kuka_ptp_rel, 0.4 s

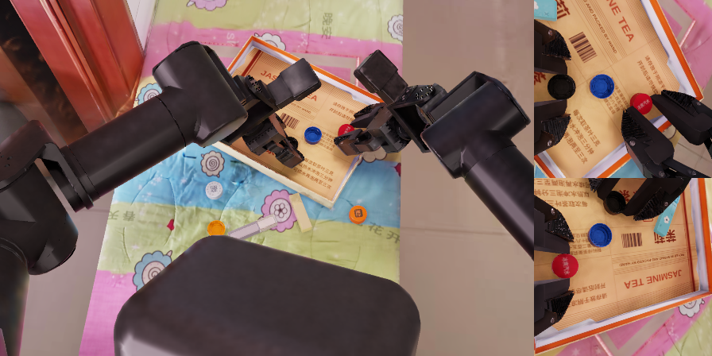R joints -50 -29 59 -73 -27 45 31, 565 -96 34, 30 47 -83, 84 -54 0, 29. L joints -57 19 -68 -74 38 60 -17, 528 12 34, 23 -37 -90, -84 -54 0, 29. Camera 51 3 1002, 39 4 -92, 10 -99 0

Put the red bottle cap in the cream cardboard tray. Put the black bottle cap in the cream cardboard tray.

R: PTP_REL {A1 0.16, A2 0.24, A3 0.11, A4 0.57, A5 0.13, A6 -0.51, A7 -0.12}
R: GRIP(40.5)
L: PTP_REL {A1 0.43, A2 0.02, A3 0.05, A4 0.24, A5 -0.12, A6 -0.65, A7 0.15}
L: GRIP(40.9)
